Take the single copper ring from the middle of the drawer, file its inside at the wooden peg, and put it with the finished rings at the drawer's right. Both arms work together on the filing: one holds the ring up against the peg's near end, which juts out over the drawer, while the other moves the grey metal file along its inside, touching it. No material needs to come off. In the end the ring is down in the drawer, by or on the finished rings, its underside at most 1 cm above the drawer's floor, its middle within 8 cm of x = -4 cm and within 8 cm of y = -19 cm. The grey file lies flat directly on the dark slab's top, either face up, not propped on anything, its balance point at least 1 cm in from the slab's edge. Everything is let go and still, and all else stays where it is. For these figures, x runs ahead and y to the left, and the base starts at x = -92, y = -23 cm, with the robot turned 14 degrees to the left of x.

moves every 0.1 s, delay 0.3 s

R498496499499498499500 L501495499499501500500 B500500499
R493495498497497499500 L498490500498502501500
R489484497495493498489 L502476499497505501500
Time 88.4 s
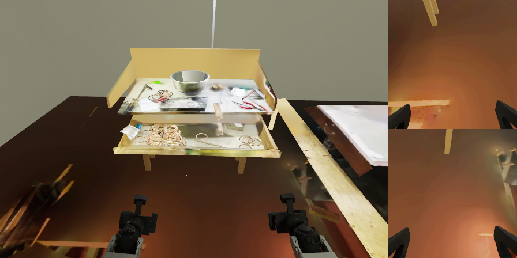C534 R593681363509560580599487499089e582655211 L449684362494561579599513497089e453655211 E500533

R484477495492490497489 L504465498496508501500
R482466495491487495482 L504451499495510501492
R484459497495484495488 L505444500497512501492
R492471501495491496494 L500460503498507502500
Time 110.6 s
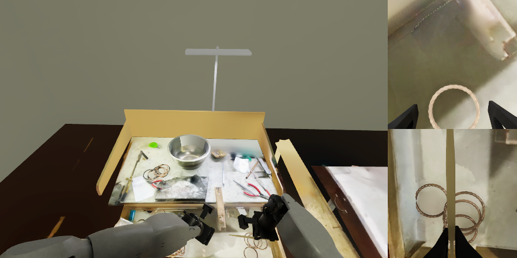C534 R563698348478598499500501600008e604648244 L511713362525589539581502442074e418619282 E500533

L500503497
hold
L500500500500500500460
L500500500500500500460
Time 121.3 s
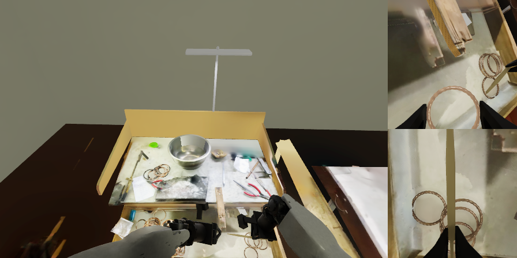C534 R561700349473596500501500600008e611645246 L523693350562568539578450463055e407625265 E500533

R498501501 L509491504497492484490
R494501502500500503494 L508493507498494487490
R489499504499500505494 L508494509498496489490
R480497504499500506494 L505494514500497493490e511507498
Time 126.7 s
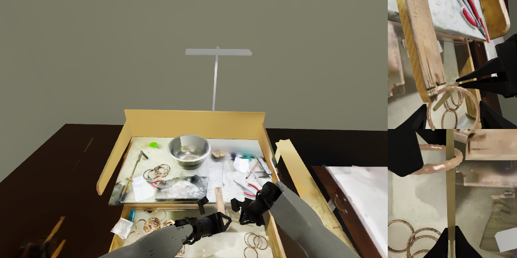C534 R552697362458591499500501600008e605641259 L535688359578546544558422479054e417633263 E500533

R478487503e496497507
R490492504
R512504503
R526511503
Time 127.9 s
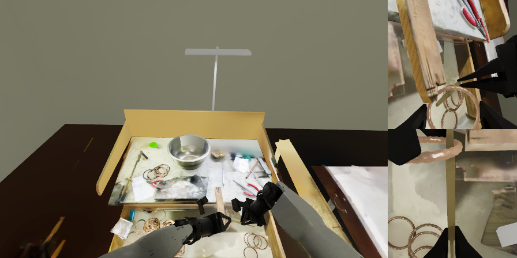C534 R551696362459591499502502600008e606641260 L534688359578546544558422479054e417633263 E500533

R510504502
R525511502
R531513503
R531512503
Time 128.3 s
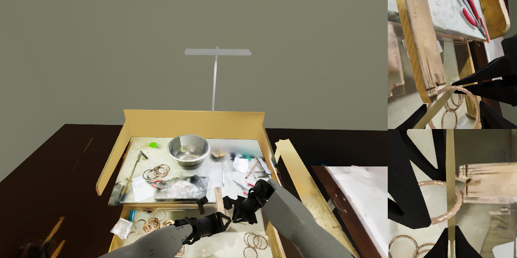C534 R543693362458591499500501600008e604641260 L534688359578546544558422479054e417633263 E500533

R511501503
R493492501
R482488501
R476486502
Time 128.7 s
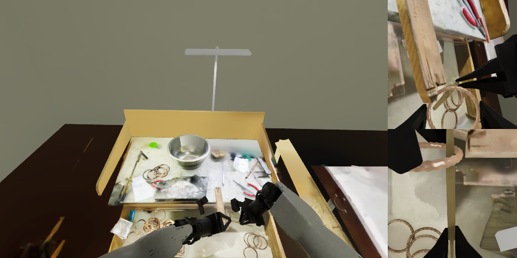C534 R552698362458591499500501600008e607641259 L534688359578546544558422479054e417633263 E500533

R477487504
R487491504
R496496503
R505501502
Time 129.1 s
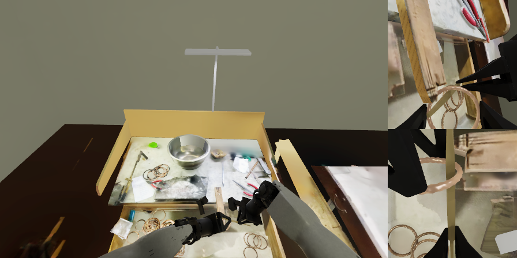C534 R547695362459591499501501600008e606641260 L534688359578546544558422479054e417633263 E500533

R509503502
R511504502
R512504503
R513504503
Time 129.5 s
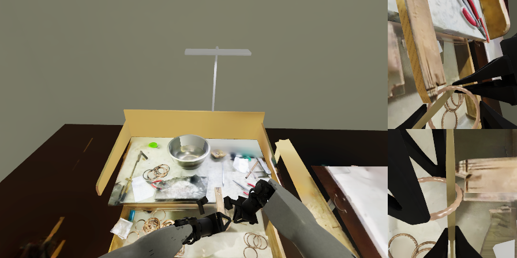C534 R544694362458591499501501600008e604641261 L534688359578546544558422479054e417633263 E500533

R513504503
R513504503
R512503503
R510502503
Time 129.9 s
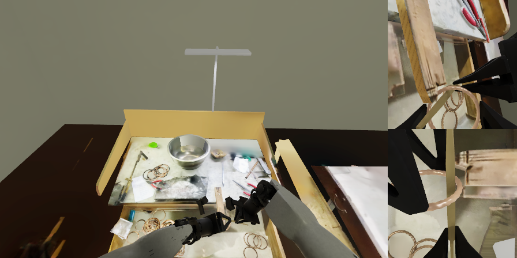C534 R546695362457590499499501600008e605641260 L534688359578546544558422479054e417633263 E500533

R507501503
R505501502
R505501502
R505500503
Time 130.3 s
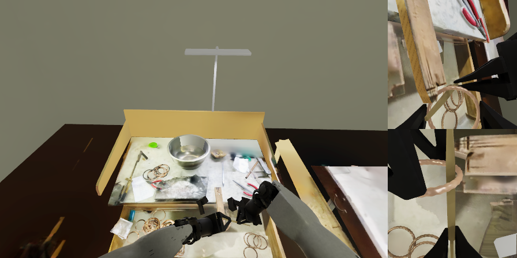C534 R548696362457590499499501600008e605641260 L534688359578546544558422479054e417633263 E500533

R504499502
R502500501
R501499502
R501499502
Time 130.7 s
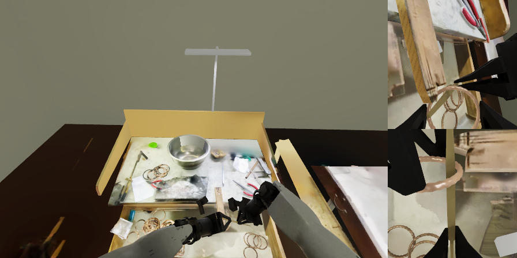C534 R548696362457590499500501600008e606641260 L534688359578546544558422479054e417633263 E500533

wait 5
R502499498
R503500496
R512501492500500498494 L500499499
R519502487499499496494 L500499497
R529499485498499492494 L500500494
R532496482497498489494 L500500491
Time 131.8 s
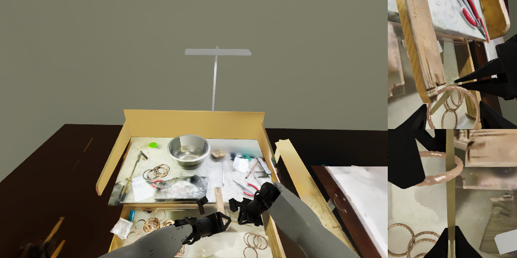C534 R551697362459591501501499600008e608641258 L534688359578546544558422479054e417633262 E500533

R518495485497498493494 L500500492
R511485489497497493494 L500504490
R512475493497497489494 L500505488
R505475494497497492494 L501505488
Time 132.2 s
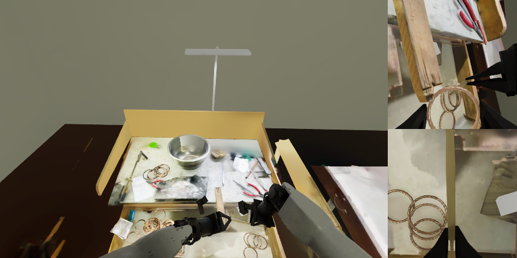C534 R564697361471596504503497600008e614639256 L534687359578544545557421478054e416633262 E500533

R499470506498498494494e512481520 L501506488
R495468509497498493494e508477527 L501506488
R494469509497498494494 L501506488
R487473518498499496494 L501506488499502504490
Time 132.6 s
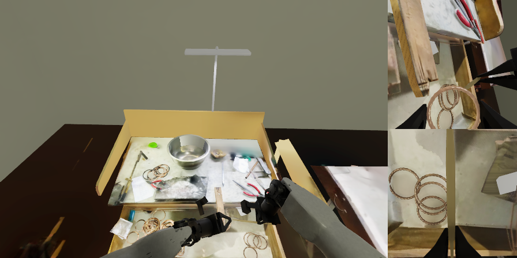C534 R568690360483599503502497600008e619635259 L534686357578544545557421478054e415633261 E500533

R479481520498498497494 L501507488500503507490
R472486518497497498494e484483532 L502504489500504506490
R467489517496497500494e482482533 L503504488500505508490
R471487523497498499494 L502504490501506511490
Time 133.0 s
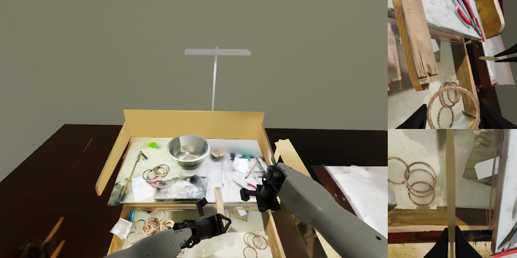C534 R570681368494600504503496600008e620628268 L534686356577545545559422478054e414633261 E500533

R473485528 L503503490502507512490
R477489514 L502501492501505507490
R472493509497498500494e482486521 L503503493501505508490e502499503
R468497510496498499494e477484524 L503508491501506512490e505499505
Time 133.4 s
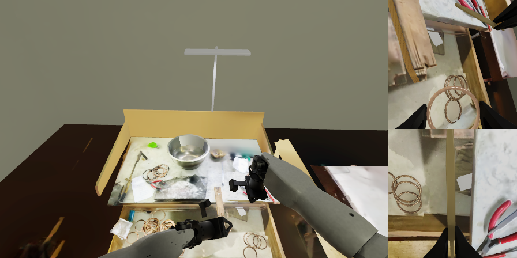C534 R561678378497600502502498600008e612623280 L534687353573553543566430473054e413632262 E500533

R470494516496499499494 L505509490501506512490
R459488515 L509505493502507511490
R453491508498497501494 L511506494502508513490
R454498501497497500494 L510507495502507513490
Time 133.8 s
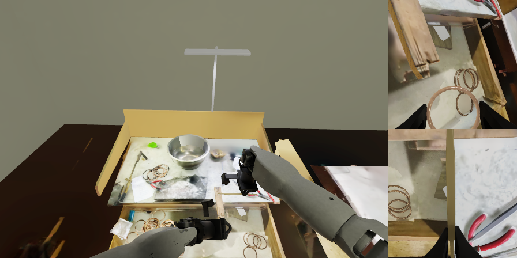C534 R555678386500600501503499600008e604619288 L533689352568561540573440467054e414630265 E500533

R453502495496498500494e471491513 L510506496502506512490
R454503493496498501494e473492511 L508509496502506512490
R454500494496498502494 L507510495501507512490
R467496496497498502494 L505507496500504508490
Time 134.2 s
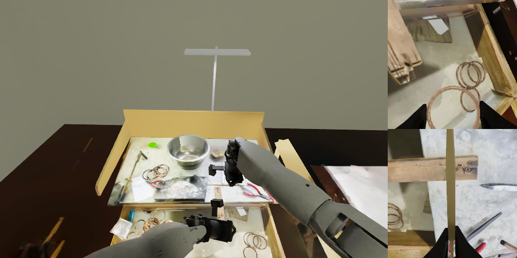C534 R541675392501600503502497600008e592615295 L537690351561570537578454458054e417629270 E500533

R465497493497498501494 L505506497501504508490
R461501493497499501494 L505510495502506511490
R457503493497499501494 L506511496502507514490
R464501490497497501494 L506506496501504508490
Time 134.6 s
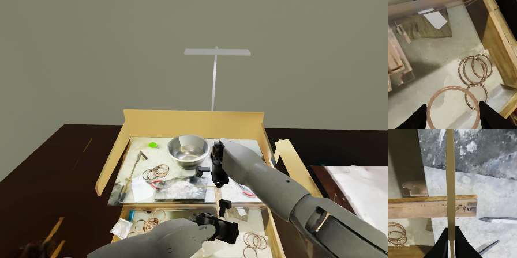C534 R528676393500600502502498600008e582614298 L539692351555576535580465452054e421628274 E500533

R462500490497497501494 L507504497501504508490
R460501493497498501494 L505509495502506512490
R458501494497499501494 L505510497502507514490
R454506492496498501494 L507512499502507513490
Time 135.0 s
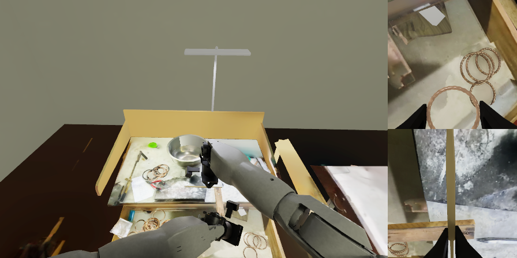C534 R516677393500600502502498600008e572612300 L542694351547582534581476446054e426627278 E500533

R453510491496497501494 L510513498503507513490
R464506490497498502494 L507510498502505510490
R475507489497498502494 L504516499500503507490e512490514
R485510491497498501494 L501522501500503506490e512490514
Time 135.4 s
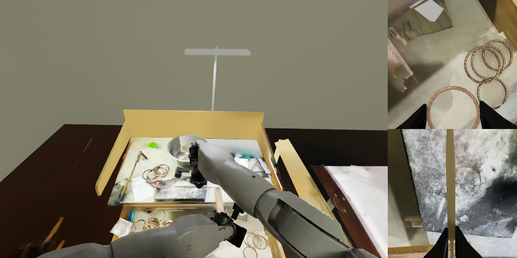C534 R504681395501600502503498600008e559610300 L544699352534588534578494438054e432625283 E500533

R491512491496499501494 L499518505501502505490
R490507491496499501494 L499512506
R491503492496499502494e496494502 L499515500
R488500491496498502494e498495502 L499514499
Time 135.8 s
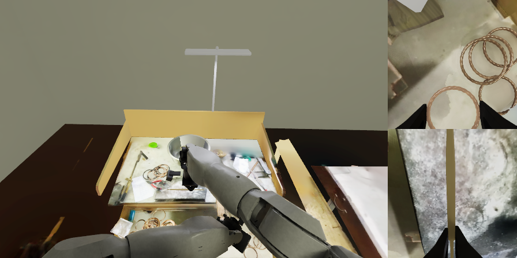C534 R498684394501600503502497600008e550608300 L546705351529590533576499435054e437624287 E500533

R492498493497498501494 L500513496
R494499493 L500512496
R494500492497499501494 L498509496
R493500492497499501494 L498509496
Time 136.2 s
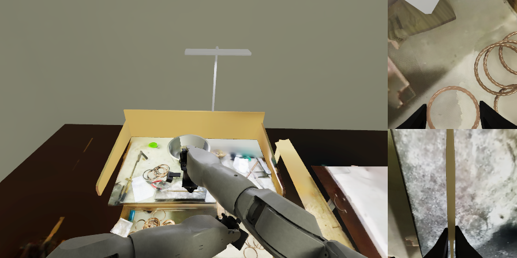C534 R497686394500600502503498600008e548607301 L545708354528590534576500435054e439624287 E500533

R493501491497498501494 L498511496
R492500491497498501494 L498511496
R492500491497498501494 L498509494
R493499491497498501494 L499507494
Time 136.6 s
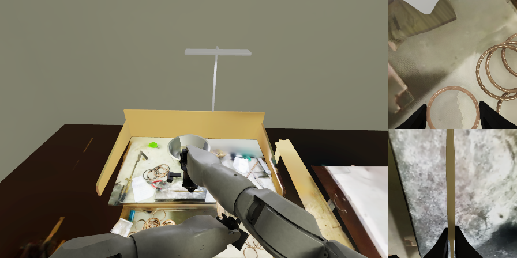C534 R498687394501600502503498600008e548606301 L545710355529590534576500435054e440624287 E500533

R492499491497498501494 L499506494
R495500494 L498506494
R496499495 L498506493
R496499496 L498506493
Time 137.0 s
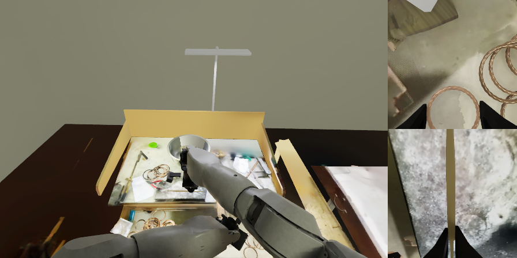C534 R498687394500600502502498600008e548606301 L545711355528590534576500435054e441624287 E500533

L498504495
L499501498
hold
hold
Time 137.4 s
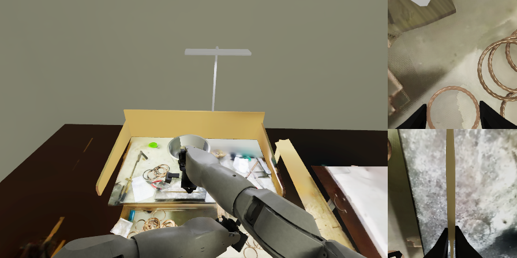C534 R496686393500600501501499600008e548606300 L545713354528590534576501435054e441625287 E500533

R501499500500501500521 L500499500500500500514
R501500500500501500521 L500499500500500500514
R501500500500500500517 L500499500500500500513
hold
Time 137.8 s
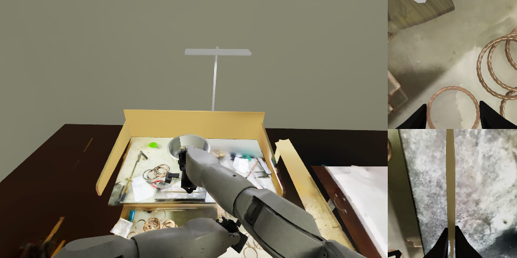C534 R496686393500600501501499600009e548606300 L545713354528590533576501435055e441625287 E500533

hold
hold
hold
R500495500 L500496500
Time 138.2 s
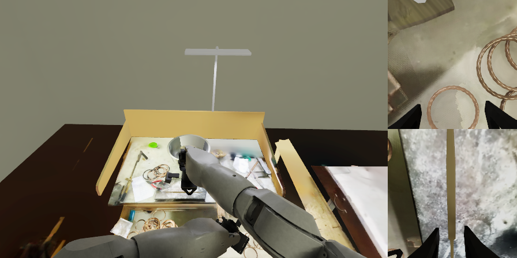C534 R496687393500600501501499600027e548606300 L545713354528590533576501435067e441625287 E500533

R500492500 L500493500
R502481497 L500483496
R508472495 L500474490
R514466494 L501468486
R517465493 L497467487
R514474495 L497476488
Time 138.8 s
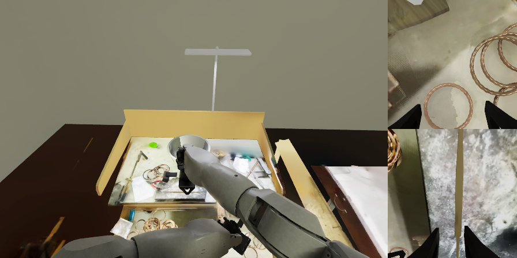C534 R494681391499600500500500600027e552607301 L546710352528590534575501434067e440625287 E500533

R510482498 L499484491e490489506
R506491500 L498492496e495489507
R501494500 L498493503
R500496501 L499494505
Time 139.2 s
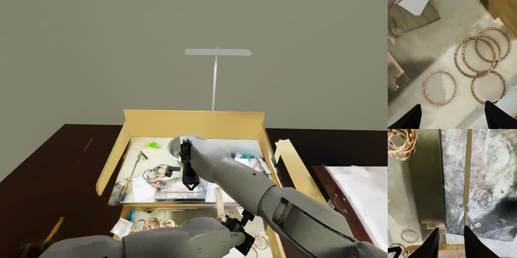C534 R499671387499600500501500600027e565609302 L546699346528590533575501434067e435623286 E500533

R500496501 L500497501
R500496501 L500497501
R499496501 L499498501
R500497502 L499498501
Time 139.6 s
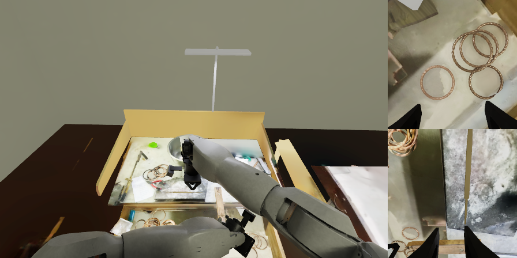C534 R500670387499600500501500600027e567609302 L546699345528591532575500434067e434621288 E500533

R500497501 L500498501
R500498501 L501498500
L501498500
hold
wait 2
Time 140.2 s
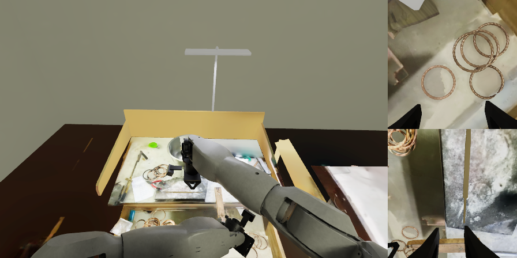C534 R500669387499600500501500600027e567608302 L545699345528590532575501434067e434621288 E500533

hold
hold
hold
hold
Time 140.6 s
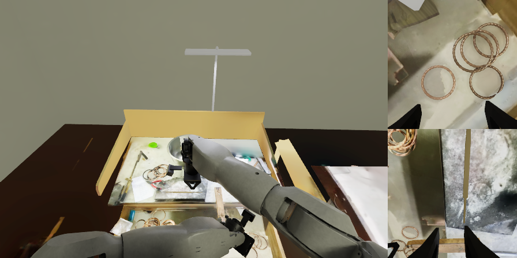C534 R500669387499600500501500600027e567608302 L545699345528590532575501434067e434621288 E500533

hold
hold
hold
hold
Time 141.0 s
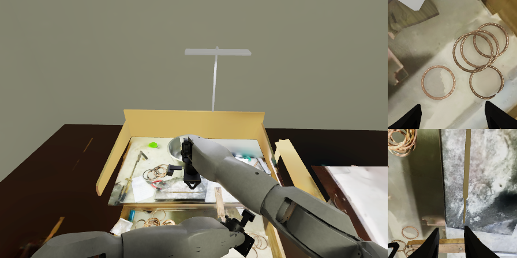C534 R499669387499600500501500600027e567608302 L545699345528590532575501434067e434621288 E500533

done
